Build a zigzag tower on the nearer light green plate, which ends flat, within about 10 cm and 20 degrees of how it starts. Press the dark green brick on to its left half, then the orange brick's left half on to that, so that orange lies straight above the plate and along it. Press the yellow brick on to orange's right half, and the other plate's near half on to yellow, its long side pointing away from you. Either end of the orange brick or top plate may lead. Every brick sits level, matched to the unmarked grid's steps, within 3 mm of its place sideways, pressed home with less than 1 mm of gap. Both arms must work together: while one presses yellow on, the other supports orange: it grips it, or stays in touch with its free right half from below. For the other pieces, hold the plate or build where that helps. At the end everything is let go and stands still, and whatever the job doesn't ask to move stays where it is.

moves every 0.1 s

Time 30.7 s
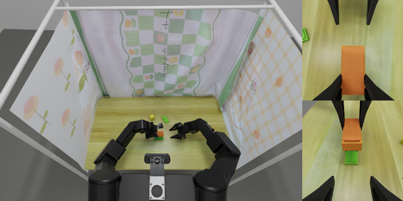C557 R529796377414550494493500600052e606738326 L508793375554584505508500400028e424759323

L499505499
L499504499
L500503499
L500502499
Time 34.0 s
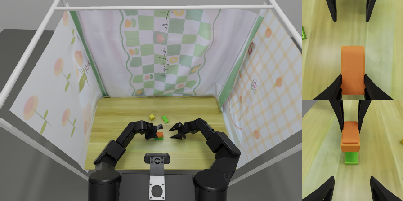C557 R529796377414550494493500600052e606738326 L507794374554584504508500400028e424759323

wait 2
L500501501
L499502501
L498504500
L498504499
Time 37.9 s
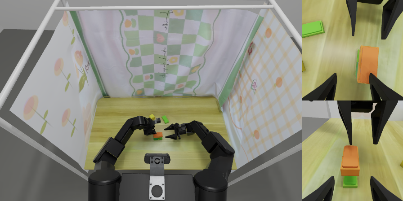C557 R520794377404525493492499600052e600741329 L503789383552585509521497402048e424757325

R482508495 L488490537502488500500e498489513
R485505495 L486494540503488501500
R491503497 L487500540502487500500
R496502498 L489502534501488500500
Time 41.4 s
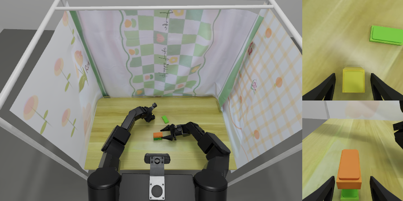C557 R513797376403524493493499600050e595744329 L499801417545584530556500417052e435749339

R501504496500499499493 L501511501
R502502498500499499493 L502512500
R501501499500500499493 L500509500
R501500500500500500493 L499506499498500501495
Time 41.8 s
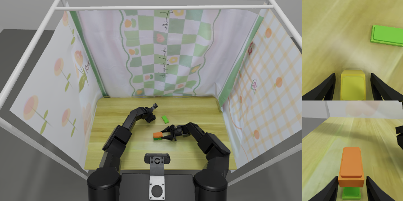C557 R513797376403524493493500600040e595744329 L500803417545584530556500417051e436748340

R501499500500500500493 L498503500499500501495
R501501500500500499493 L499502500499500500493
R501500500500500500493 L499502499499500500493
R500499500500500500493 L499503499499500500493
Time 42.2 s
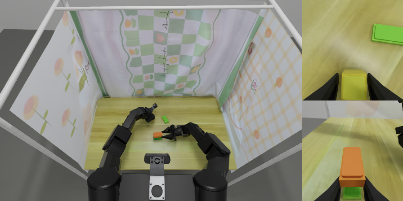C557 R513797376403525493493500600031e595744329 L500804417545584530556499417041e437748340

R500500500500500500493 L499502499500500500493
R500499500500500500495 L500501500500500500493
R500500500500500500495 L500501500500500500493
R500499500500500500507 L500500500500500500493
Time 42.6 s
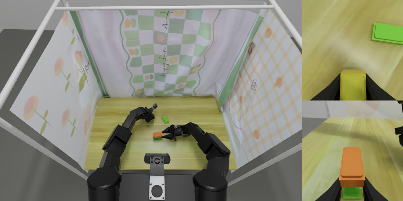C557 R514798376403525493493500600030e595744329 L500804417545585529556499417032e437748340

L499500500500500500493
L500500500500500500495
L499500500500500500495
L500500500500500500507
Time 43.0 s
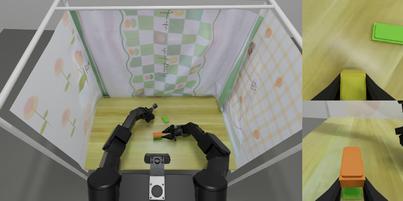C557 R513797376403525493492500600030e595744329 L500804417545585529556499417031e437748340

hold
hold
hold
R501500500500500500490 L500493499500501500490
L500486498
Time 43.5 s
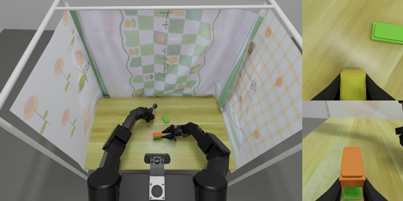C557 R513797375403525493492500600029e595744329 L500804416544585528555499417031e436748340

L503476489501504500490
R501500500500500500472 L505470480501507499490
R501500500500500500472 L501478484502506499490
R500500500500500500473 L495487481502506500490
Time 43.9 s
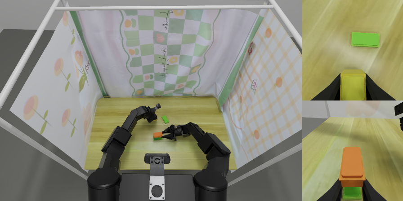C557 R514797375403525493492500600027e595744329 L505794410547585524547499412031e434750337

L496486473501508500490
L499484467501510500490
L501483467501511500490
L502481469502511500490
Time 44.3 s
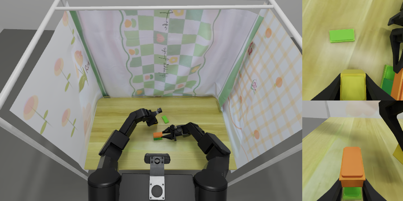C557 R514797375403525493492500600027e595744329 L507788398550585516534498406031e431753333

L501482469502510500490
L501484466501510500490
L502486466501511500490
L501487471501510500490
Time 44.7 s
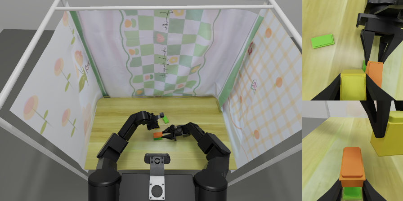C557 R514797375403525493492500600027e595744329 L509781386553585509519498402031e428754331

L498491480501506501490
L499498484501504501490e484492501
L501503483501504501490e484491502
L497506486501505504490
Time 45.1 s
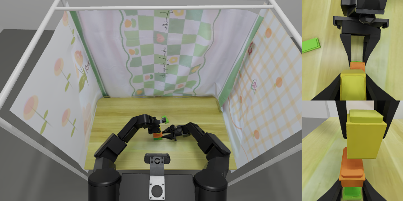C557 R514797375403525493492500600027e595744329 L512781378552585504512498401031e425753331

L499499492502503501490
L499496496
L499500497e492492504
L500505498e492492505
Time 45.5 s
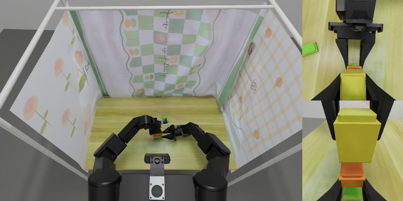C557 R514797375403525493492500600027e595744329 L514781376553585504510499400031e425752331

L496507499
L495504501
L495505502
L497506501
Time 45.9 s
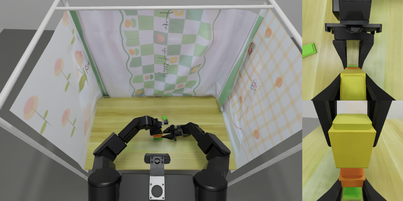C557 R514797375403525493492500600027e595744329 L515782376553585505509500400031e425751332

L497505500
L496505500e496497501
L495504501e495496501
L494503501
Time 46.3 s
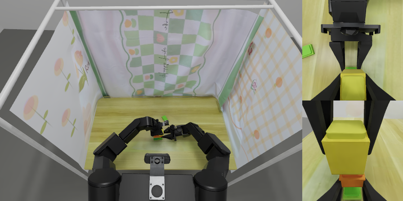C557 R514797375403525493492500600027e595744329 L516783375553585504508500400031e425751333

L492501504
L492501503
L493502503
L495501502
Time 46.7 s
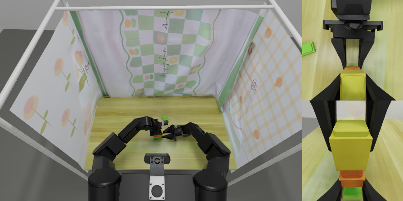C557 R514797375403525493492500600027e595744329 L514783375552585505509500400031e424750333

hold
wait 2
L498501501
L497503501
L498504501
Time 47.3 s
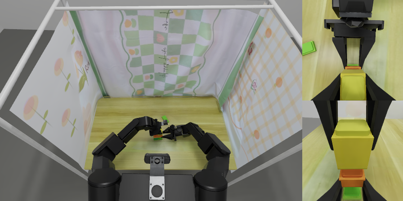C557 R514797375403525493492500600027e595744329 L514783376553585505510500400031e423750333

L500505501
L501506500
L503505499
L503504498
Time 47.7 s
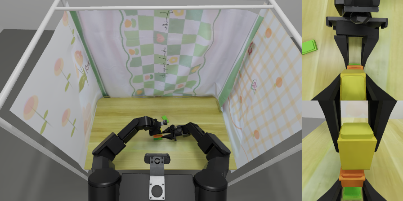C557 R514797375403525493492500600028e595744329 L513784377552585506511500401031e423750333

L504503497
L504503497
L504503497
L504503497
L504503497
L503502497
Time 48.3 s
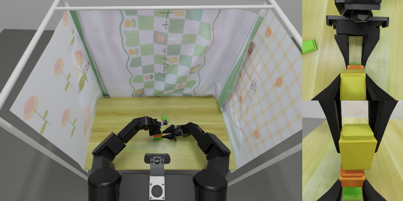C557 R514797375403525493492500600028e595744329 L513785377552585506511500401031e423750333

L502501498
L502501498
L502501498
L502501498
L502501498
L502501499
L502500499
L502499500
L502499500
hold
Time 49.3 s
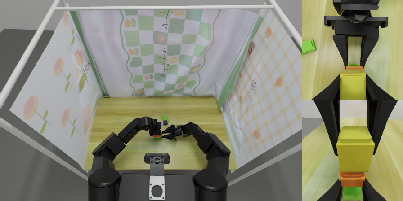C557 R514797375403525493492500600028e595744329 L514785376552585506510500401031e424751332

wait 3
L502500499
L503501498
L503501497
L501501498
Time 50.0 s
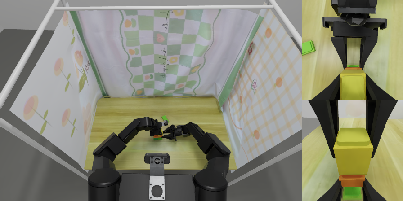C557 R514797375403525493492500600028e595744329 L514785376552585505510500401031e424751332

L501500499
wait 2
L500500499
L500502499
L499504498
L499505498
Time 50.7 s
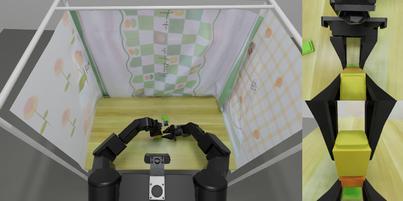C557 R514797375403525493492500600028e595744329 L515786375552585506510500401031e424751332

L498505498
L497505499
R499498501 L496508498
R499496502 L495510498
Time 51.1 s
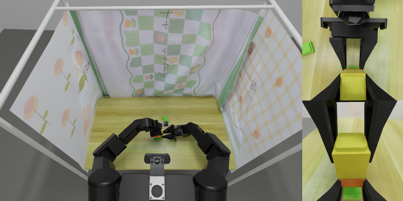C557 R514797375403525493492500600028e595744329 L515786376553584506510501400031e424751332

R498495502 L494512497
R497494503 L492515496
R497494502 L492515496497499502490
R497495501 L492515495497499502490
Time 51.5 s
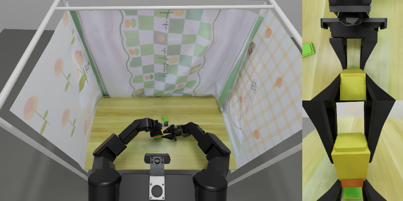C557 R514797375404526493493501600028e596744329 L515786376554584507509503400031e424751332

R497495501 L492515495497499502490
R497495501 L492515495497499502490
R497497500 L493512496497499502490
R498499499 L494509497497499502490
L494509497497499502490
R499500499 L495506498497499502490
R500501499 L497503499497499501490
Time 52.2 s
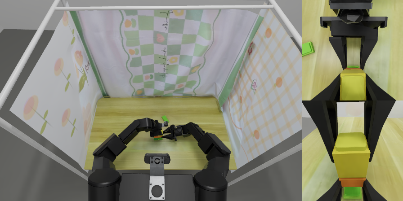C557 R514797375404525492492501600028e596744329 L515786375553585506509502400031e424752332

L498502499
L498502500
L498502500
L498502500
L498502500
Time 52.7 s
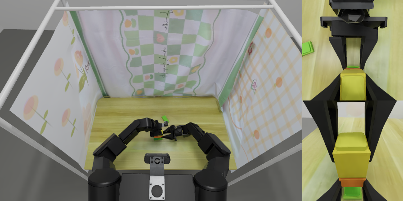C557 R514797375403525492492500600028e596744329 L515786375553585506510501400031e424752332

L498502500
L498502500
L498502500
L498502500
L498502500
L498502500
L498502500
L498502500
L498501500
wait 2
L501498500
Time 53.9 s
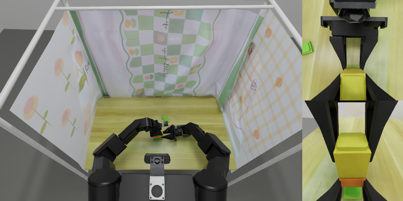C557 R514797375403525492492500600028e596744329 L515786375553585505510500400031e424751332

L501495501
L500497500
L499499501
L500501500
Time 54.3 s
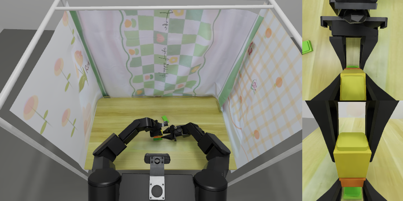C557 R513797375403525492492500600028e595744329 L515786375553585505510499401031e424751332

L499502500
R500499501 L499504499
R499497501 L499507498
R498495502 L497510497
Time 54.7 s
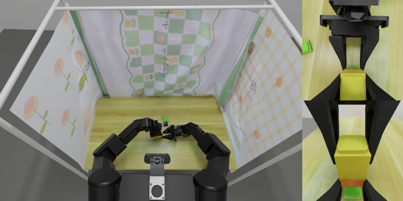C557 R513797375403525492492501600028e595744329 L515787375553585505510500400031e424752332

R498494503 L497510496
R498494502 L496510496
R498494502 L497509496
R498494502 L496509496
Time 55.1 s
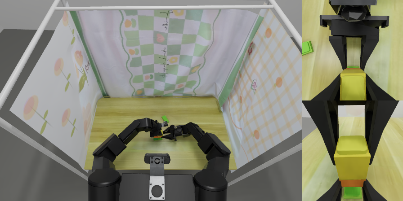C557 R514798375404526492492501600028e595744329 L515787376554584506510500400031e424752332

R498494502 L496509496
R499496501 L498506496
R499498500 L498504497
R500499500 L500503497
R500500499 L501500498
R501502498 L501498499
R501502499 L501497499
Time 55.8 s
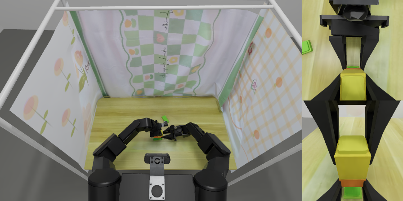C557 R513798375404525492492501600028e595744329 L515787375553585505510500400031e424752332

R501502499 L500498500
R501502499 L500497500
R501502500 L500498500
R502502499 L501498500
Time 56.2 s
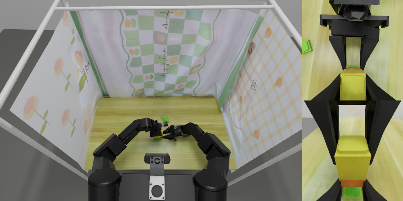C557 R513798375403525492492500600028e595744329 L514787375553585505510499401031e424752332

R502502499 L501497500
R501501500 L500497501
R500501500 L501498500
L501497501
L501498501
L500498501
L501498500
L501498500
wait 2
L500500500500500500519
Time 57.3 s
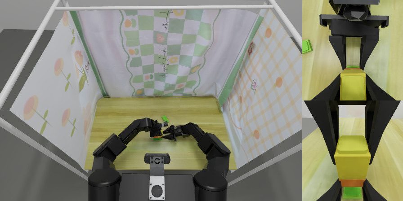C557 R513797375403525492492500600028e595744329 L514787375552585505510499401032e424752332

L500500500500500500519
L500499501500500500514
L500498501
hold
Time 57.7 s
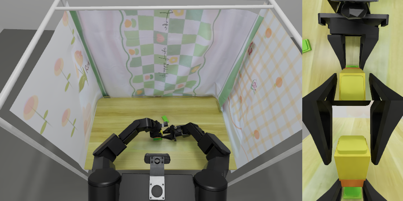C557 R513797375403524492492500600028e595744329 L514788375552585505510499400047e424751332

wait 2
L496491501
L491483500
L493467508502498497508
L490456519503494496508
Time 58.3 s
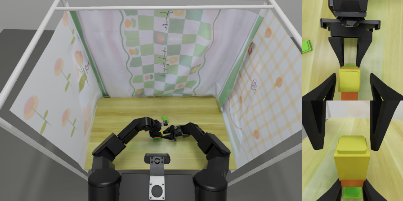C557 R513797375403524492492500600028e595744329 L513781375553585504512497401052e423750333

L495464532503493496517
L502477537503494495514e502483517
L505490537501493496508e507486517
L505500537500493497512
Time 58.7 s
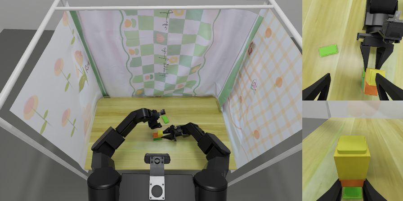C557 R513797375403525492492500600028e595744329 L513772389558581513521500402069e423745338

L510506535500494496511
L511508537500493496507
L507517532501492496507
L505526527501492495506
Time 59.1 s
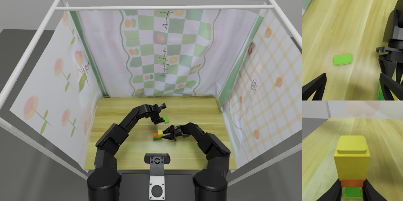C557 R513797375403525492492500600028e595744329 L517775402562576521530502405080e429743342

L504533520499493496500
L503537512498493497500
L504534504499495498500
L504530499498497498500
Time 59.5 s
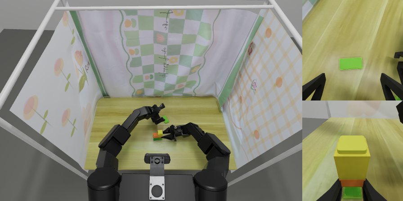C557 R513797375403525492492500600028e595744329 L517786408564572527538501408082e432745341

L504524500498497499500
L504519501499498499500
L506513497
L504514496499500500500
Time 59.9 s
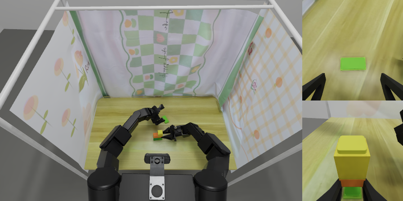C557 R513797375403525492492500600028e595744329 L517790410564571529541500409082e434746341

L505512497
L505513496499499500500
L506514496
L506514496499499499500
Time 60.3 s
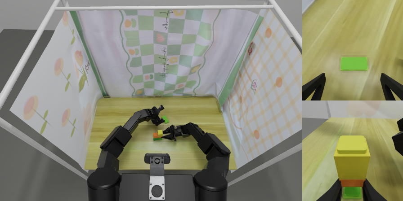C557 R513797375403525492492500600028e595744329 L517793410564570531543500410082e434747340

L505514497
L505511496
L504508495
L506505495
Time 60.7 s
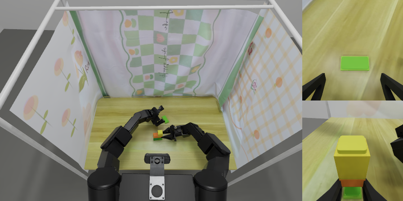C557 R513797375403525492492500600028e595744329 L517795411564570531544500410082e435747340

L506505495
L506505495
L506505495
L504504496
L501502499
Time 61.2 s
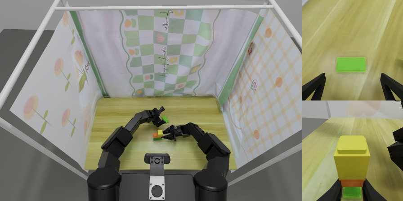C557 R513797375403525492492500600028e595744329 L519796409565570530543499410082e436747340

hold
hold
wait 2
L504507503
L508514506
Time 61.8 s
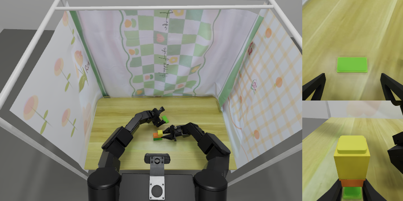C557 R513797375403525492492500600028e595744329 L519798410565570530543499410082e437747340

L510519506
L509514508
L505510509
L503508507
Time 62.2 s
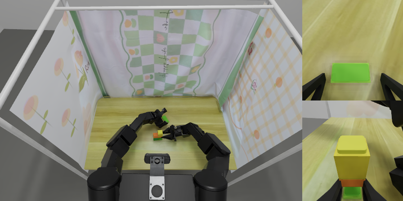C557 R513797375403525492492500600028e595744329 L523805411565570530543499410082e443746343

L502506505
L503504504
L503503505
L503503505
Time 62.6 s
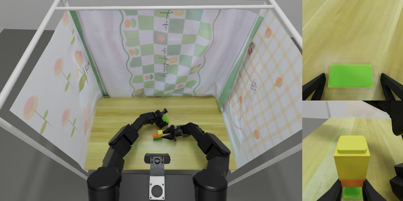C557 R513797375403525492492500600028e595744329 L524808412564570530543499410082e446745344

L504503505
L503502504
L501501503500501501495
L500501501500501501495
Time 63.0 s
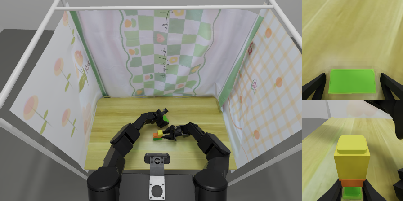C557 R513797375403524492492500600028e595744329 L525808413565570530543499410079e449743345

L500501500500500501493
L501500499500500500493
L501499500500501500493
L501499500500501500493
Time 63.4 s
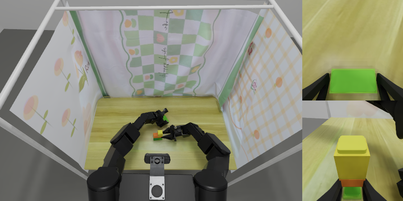C557 R513797375403524492492500600028e595744329 L525808413564570530543499410069e449743346

L500500500500500500493
L501500499500500500493
L501499500500500500493
L501499500500500500493
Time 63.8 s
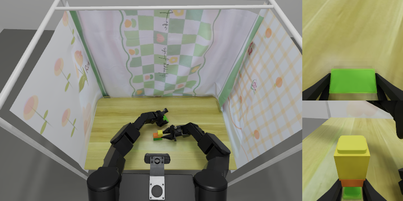C557 R513797375403524492492500600028e595744329 L525808413564570530543499410063e449743346

L501499500500500499495
L501499500500500499506
hold
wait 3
L499492500500500500490
